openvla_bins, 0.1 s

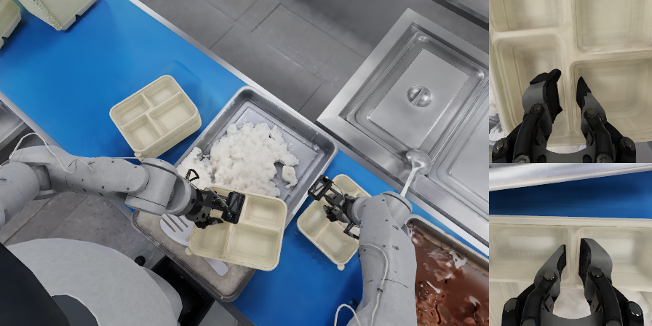R 262 133 875, -26 4 96, 67 -71 22, 15. L -65 142 751, 49 38 79, -26 92 -28, 17. Camera 902, 0 -29 -96

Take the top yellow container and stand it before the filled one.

128 129 128 128 128 127 105 144 143 127 127 131 139 0
